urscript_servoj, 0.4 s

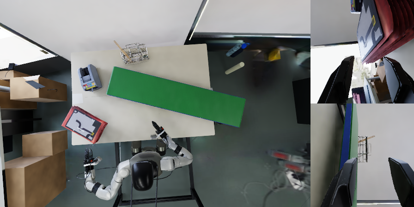R joints 2 -56 39 -36 -53 17 -13, 256 -66 137, 81 58 2, -1 -1 100, 40. L joints 66 42 59 7 21 -54 3, 101 411 177, 95 14 -27, -27 -4 -96, 40. Camera 338 -84 1199, 6 -1 -100, -8 -100 0
servoj([0.0422, -0.9755, 0.6787, -0.6352, -0.9207, 0.2904, -0.2274]) # right
rq_move(133) # right
servoj([1.1604, 0.7288, 1.0351, 0.1173, 0.3589, -0.9465, 0.0600]) # left
rq_move(134) # left

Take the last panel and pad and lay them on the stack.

halt
